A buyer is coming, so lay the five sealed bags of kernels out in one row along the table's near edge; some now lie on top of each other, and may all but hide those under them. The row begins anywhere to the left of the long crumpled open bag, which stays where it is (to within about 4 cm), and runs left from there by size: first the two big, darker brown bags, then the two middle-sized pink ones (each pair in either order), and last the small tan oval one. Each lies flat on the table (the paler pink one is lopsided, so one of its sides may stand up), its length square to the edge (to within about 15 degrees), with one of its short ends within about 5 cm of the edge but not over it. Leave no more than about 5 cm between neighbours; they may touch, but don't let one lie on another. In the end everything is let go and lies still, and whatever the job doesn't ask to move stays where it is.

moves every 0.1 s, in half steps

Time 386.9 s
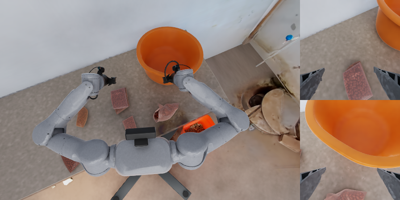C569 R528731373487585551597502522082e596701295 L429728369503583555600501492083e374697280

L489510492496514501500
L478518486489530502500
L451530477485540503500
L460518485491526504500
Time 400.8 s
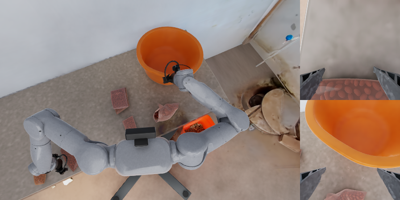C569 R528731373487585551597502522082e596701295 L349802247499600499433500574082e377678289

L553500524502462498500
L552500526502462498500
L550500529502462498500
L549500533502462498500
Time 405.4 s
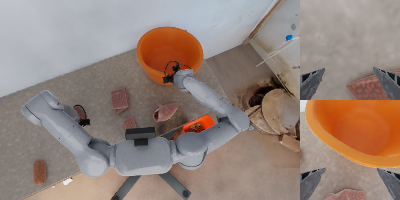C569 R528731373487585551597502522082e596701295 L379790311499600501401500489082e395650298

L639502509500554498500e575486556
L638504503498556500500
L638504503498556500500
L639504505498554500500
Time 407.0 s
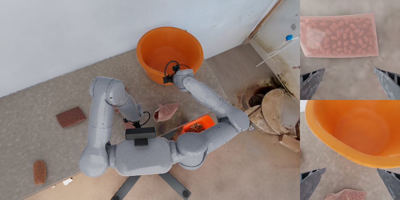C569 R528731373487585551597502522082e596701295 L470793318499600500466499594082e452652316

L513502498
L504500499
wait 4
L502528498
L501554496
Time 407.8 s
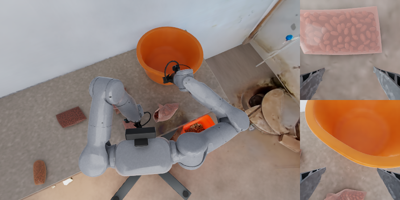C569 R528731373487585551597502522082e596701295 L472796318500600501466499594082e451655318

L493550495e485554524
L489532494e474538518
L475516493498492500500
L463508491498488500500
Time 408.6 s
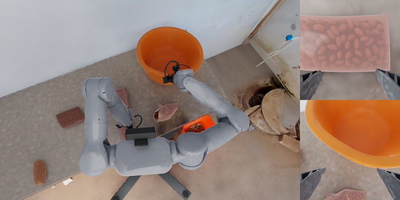C569 R528731373487585551597502522082e596701295 L456802312501600500455501589082e439661321

L416500460
L416498460
L416498460
L414498460
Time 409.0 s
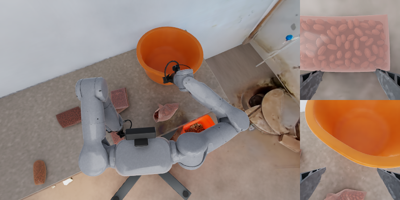C569 R528731373487585551597502522082e596701295 L440802304501600500455500590082e433662321

L414500458
L415500456e480512500
L416500456e481516503
L415500456
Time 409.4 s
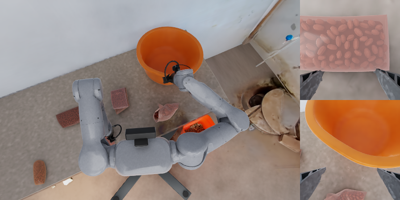C569 R528731373487585551597502522082e596701295 L424802296501600500455500590082e428664321

L415500456
L415500456
L415500456
L412500458
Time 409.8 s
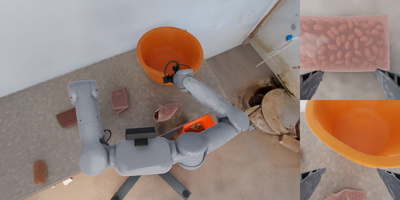C569 R528731373487585551597502522082e596701295 L409802288501600500455501589082e421668321

L412500458
L414502458
L414502458e467536494
L414500458e465536492
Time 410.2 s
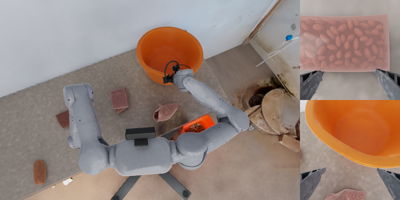C569 R528731373487585551597502522082e596701295 L393802280501600500455500589082e413674319

L412500458
L414500458
L431500465
L450500475
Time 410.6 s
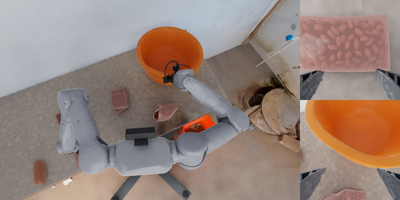C569 R528731373487585551597502522082e596701295 L379802273501600500455501589082e406679316

L468500486
L477498490
L487498496
L492500497
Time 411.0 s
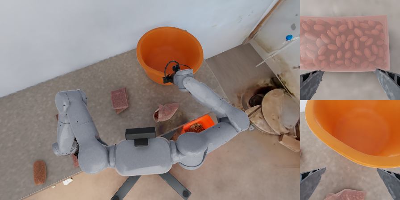C569 R528731373487585551597502522082e596701295 L376802272500600500455500589082e403680315

hold
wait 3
L491500496
L483500493
L459500480500502500500
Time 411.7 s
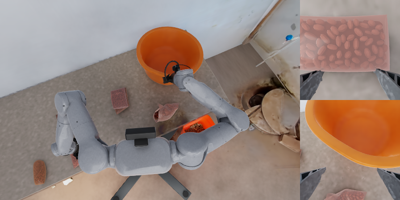C569 R528731373487585551597502522082e596701295 L373802270501600500455501589082e401681314

L440498473
L429498467
L431500467
L431500467
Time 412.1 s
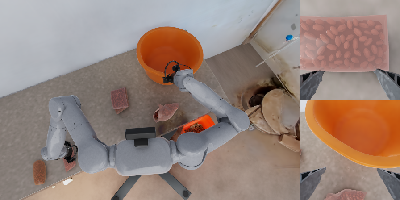C569 R528731373487585551597502522082e596701295 L360802265501600500456500590082e394684309

L430500469
L428500469
L429500467500498502500e450496448
L444500472e456488451
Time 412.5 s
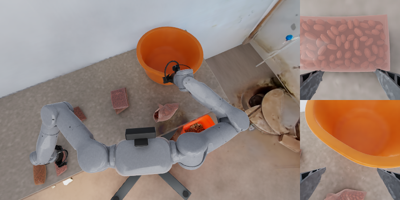C569 R528731373487585551597502522082e596701295 L347802258500600499455501589082e386686301

L456500486504496503500
L472500495
L481500494500498500500
L492498497e487484483
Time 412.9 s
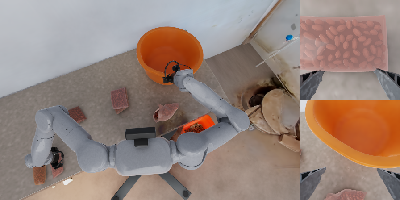C569 R528731373487585551597502522082e596701295 L342802256500600499454501589082e383685297

L500496502e488476486
L512478512
L520458514
L516452513
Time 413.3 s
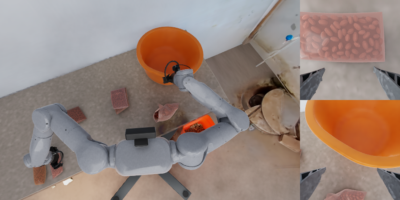C569 R528731373487585551597502522082e596701295 L344797257500600499454500589082e383679297

L510456512
L505476507e502470498
L501492506e496480491
L501498506
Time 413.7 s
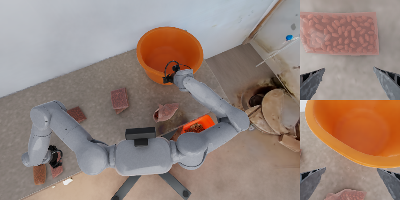C569 R528731373487585551597502522082e596701295 L345793258500600499454500589082e384675298

hold
hold
hold
hold
L516494525500490500489
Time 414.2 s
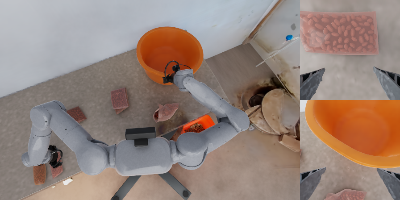C569 R528731373487585551597502522082e596701295 L345792258500600499452500588080e385673299

L533486551500480500489
L555480587500472500493
L570476608500466502500e569432545
L578474620502466502500e575422536
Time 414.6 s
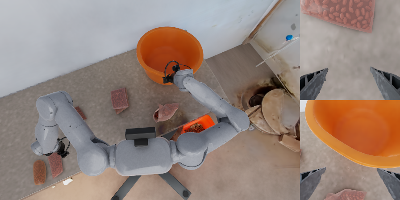C569 R528731373487585551597502522082e596701295 L356788274498600497433501574071e396664306

L579474622502466500500
L578474618500466500500
L578474620502466500500
L578472620502466500500
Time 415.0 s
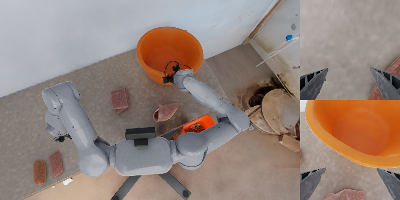C569 R528731373487585551597502522082e596701295 L370783296497600496415500553071e409651310

L578472620500466500500e574456509
L578474620500466500500e573468511
L576474620500466502500
L576474620500466500500
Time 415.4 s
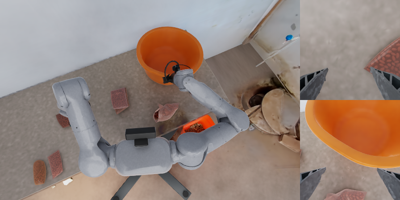C569 R528731373487585551597502522082e596701295 L385778317498600493404500526071e422644311

L578474620500468500500
L576474618500466500500
L576474620500466500500
L574474617500466500500
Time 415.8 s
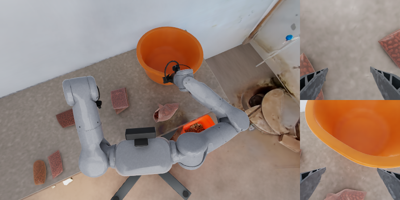C569 R528731373487585551597502522082e596701295 L400773340500600491400500498071e431644313

L577476616500468500500
L577486616498466500500
L577496616498466502500
L577504614498466502500
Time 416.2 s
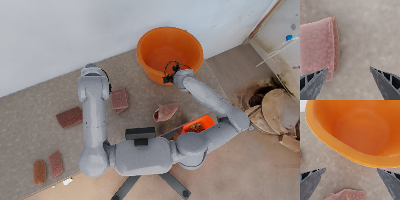C569 R528731373487585551597502522082e596701295 L415769363504599490405501470071e439652317

L575504613498466500500
L560506596498472500500
L550508580500478502500
L545508557501480496500
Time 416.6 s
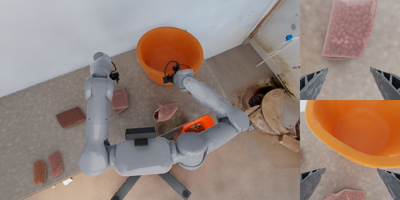C569 R528731373487585551597502522082e596701295 L426770380505599489412499452071e440663322

L533510541501490496500e470538509
L512510514e475520504
L511504506501496494500
L504502501
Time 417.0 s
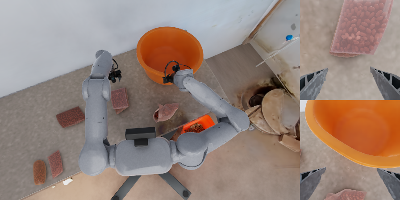C569 R528731373487585551597502522082e596701295 L429771383506599489414500449071e436668323

hold
hold
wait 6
L500536502
L498572502
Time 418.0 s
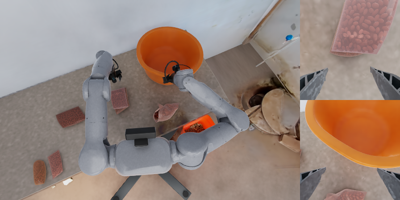C569 R528731373487585551597502522082e596701295 L429775384507599490414501448071e436671323

L497594493
L499592496e479578504
L501562492e480548500
L510536490
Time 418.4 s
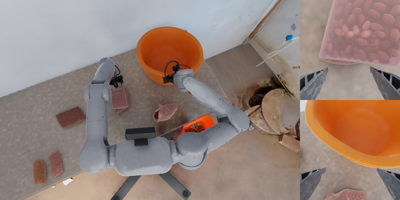C569 R528731373487585551597502522082e596701295 L429790383506599490414500448071e433682324

L516512477
L521506461
L529498452496504499500
L529496450496504499500e495456495
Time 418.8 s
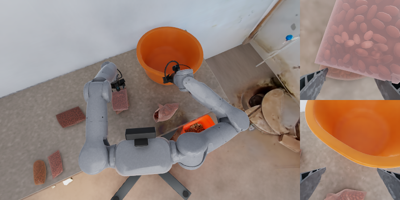C569 R528731373487585551597502522082e596701295 L433791376506599489414500449071e435676324

L530496448496502499500e489458494
L536494450495500495500
L533496451494500497500
L531496451
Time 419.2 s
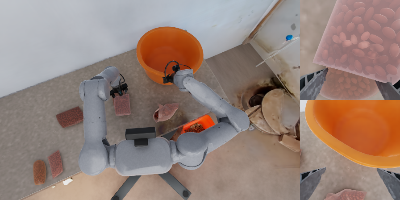C569 R528731373487585551597502522082e596701295 L439791366508599486414500448071e434669323

L534496449498502498500
L532496449
L529498450
L531498451
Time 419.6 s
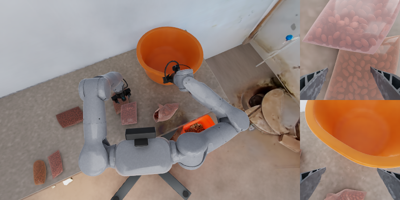C569 R528731373487585551597502522082e596701295 L445791356509599486414500448071e436663322

L531498451
L531498451e503480492
L531500451e503482494
L532500449
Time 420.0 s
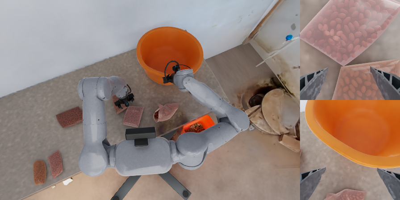C569 R528731373487585551597502522082e596701295 L451792347509599486414500449071e437658320

L529498450
L531498451
L526498458
L524498460
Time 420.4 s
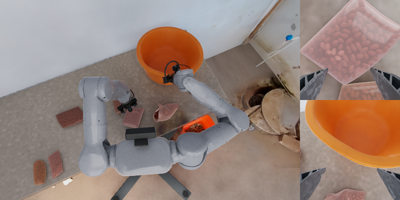C569 R528731373487585551597502522082e596701295 L456792338509599486414500449071e440656319

L516498468498500500500
L513498476
L504498491
L501496496
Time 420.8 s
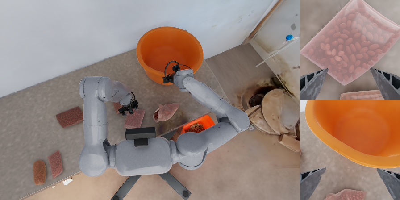C569 R528731373487585551597502522082e596701295 L458792335509599486414500448071e440654319

L494476509
L489456516
L490444521
L494440513
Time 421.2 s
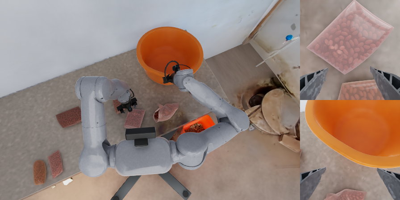C569 R528731373487585551597502522082e596701295 L456784337509598485414500449071e439649316

L497462506
L499486504
hold
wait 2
L516500513504516503500
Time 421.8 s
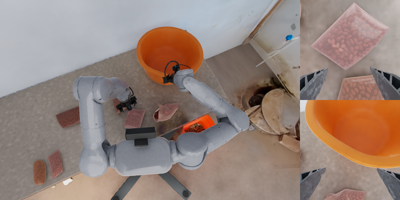C569 R528731373487585551597502522082e596701295 L456780338508599486413500450071e440646315

L532500524509534506500
L552510536515550505506
L560518539517558505506
L555542534515554505506
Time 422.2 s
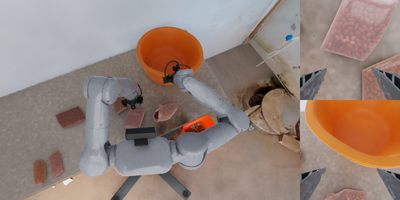C569 R528731373487585551597502522082e596701295 L466783346501600495402500483077e448650316

L550564529514548503500e522560526
L529584507508528501500e500576533
L518592491500510498500
L505568485
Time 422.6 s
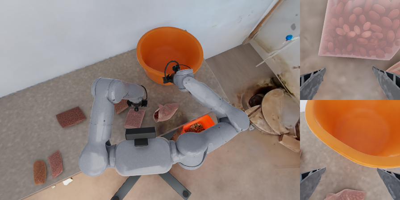C569 R528731373487585551597502522082e596701295 L471798348500600500400500500079e450662321

L500538488
L500516478e481510505
L499508463e477502504
L503502450
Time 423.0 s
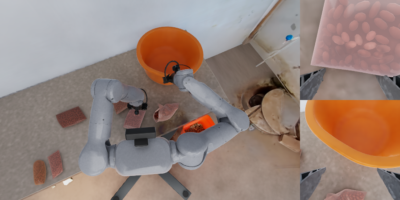C569 R528731373487585551597502522082e596701295 L471801343500600500400500500079e448665322

L500500445
L500500453
L499500459
L501500472e484500501
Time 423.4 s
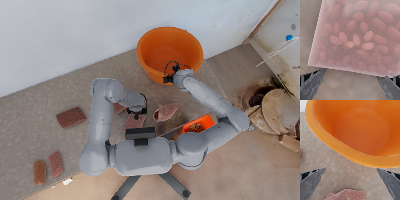C569 R528731373487585551597502522082e596701295 L471801335500600500400500501079e448663321

L500498478500498500500e481502503
L501498492
L501496496
L504474513500508500500
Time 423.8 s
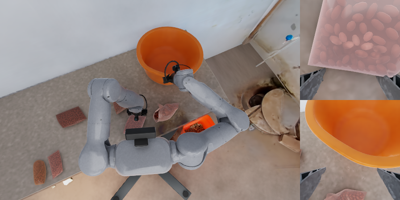C569 R528731373487585551597502522082e596701295 L471800333500600500400500501079e446662321

L508452522502518500500
L518444513504542499500
L528450493506562499500
L529464473506570499500
